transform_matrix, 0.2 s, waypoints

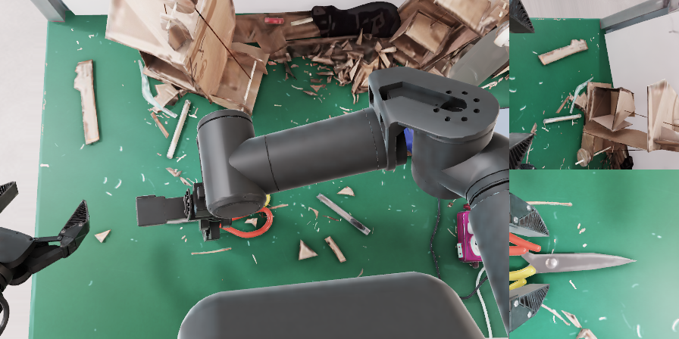R 241 129 17, -2 19 -98, 99 11 0, 58. L 260 339 221, 77 -20 -61, -26 -96 -2, 108. Camera 155 32 870, 20 0 -98, -1 -100 0
right matrix: -0.109 0.994 -0.019 0.241 0.975 0.110 0.194 0.129 0.195 0.002 -0.981 0.017; gripper: 0.058
left matrix: 0.585 -0.264 0.767 0.260 -0.175 -0.964 -0.199 0.339 0.792 -0.018 -0.610 0.221; gripper: 0.108

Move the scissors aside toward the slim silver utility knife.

right matrix: -0.109 0.994 -0.023 0.239 0.975 0.111 0.194 0.129 0.195 -0.001 -0.981 0.013; gripper: 0.019
